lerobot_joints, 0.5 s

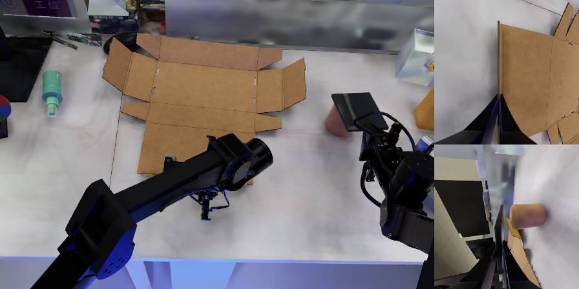R joints -14 106 48 49 -22 87, 499 -351 138, 97 15 -19, -19 -2 -98, 9. L joints -47 143 126 -72 -32 -141, 396 7 31, 36 35 -87, 93 -1 38, 2. Camera -4 -1 857, 51 -3 -86, 6 -100 7
{"right_j1.pos": -13.9, "right_j2.pos": 106.1, "right_j3.pos": 47.7, "right_j4.pos": 48.8, "right_j5.pos": -22.1, "right_j6.pos": 86.8, "right_grip.pos": 10, "left_j1.pos": -47.2, "left_j2.pos": 142.5, "left_j3.pos": 126.2, "left_j4.pos": -72.3, "left_j5.pos": -31.7, "left_j6.pos": -140.6, "left_grip.pos": 3}

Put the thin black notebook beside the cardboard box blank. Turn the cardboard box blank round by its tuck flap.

{"right_j1.pos": -15.0, "right_j2.pos": 102.5, "right_j3.pos": 47.7, "right_j4.pos": 43.8, "right_j5.pos": -24.8, "right_j6.pos": 85.3, "right_grip.pos": 0, "left_j1.pos": -47.1, "left_j2.pos": 142.4, "left_j3.pos": 125.7, "left_j4.pos": -72.1, "left_j5.pos": -29.9, "left_j6.pos": -140.4, "left_grip.pos": 0}
